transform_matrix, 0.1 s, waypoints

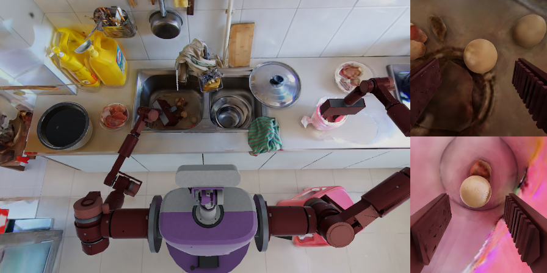R 483 -622 86, -1 0 -100, 0 -100 0, 43. L 620 169 -138, 30 -53 -79, -87 -49 0, 58. Camera 12 2 1221, 32 0 -95, -2 -100 -1
right matrix: 1.000 0.002 -0.012 0.483 0.002 -1.000 0.004 -0.622 -0.012 -0.004 -1.000 0.086; gripper: 0.043
left matrix: 0.393 -0.870 0.299 0.620 -0.687 -0.494 -0.532 0.169 0.611 0.004 -0.792 -0.138; gripper: 0.058

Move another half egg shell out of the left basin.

right matrix: 1.000 -0.005 -0.013 0.483 -0.004 -1.000 0.005 -0.622 -0.013 -0.005 -1.000 0.127
left matrix: 0.385 -0.874 0.297 0.619 -0.692 -0.486 -0.534 0.169 0.611 0.000 -0.792 -0.139
